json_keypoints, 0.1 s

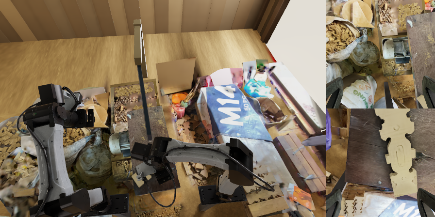R 104 8 120, 5 2 -100, 94 34 5, 91. L 274 312 303, 48 1 -88, 0 -100 -1, 98. Camera -127 2 916, 57 -4 -82, -9 -100 -2
{"right": {"points": [98.3, 6.2, 239.9, 51.7, -10.5, 117.4, 155.7, 27.0, 122.7]}, "left": {"points": [216.8, 310.5, 408.5, 274.7, 252.7, 302.7, 274.3, 370.9, 303.9]}}

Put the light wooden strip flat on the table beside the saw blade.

{"right": {"points": [98.8, 47.5, 221.6, 51.5, 18.8, 101.7, 147.5, 73.1, 101.6]}}
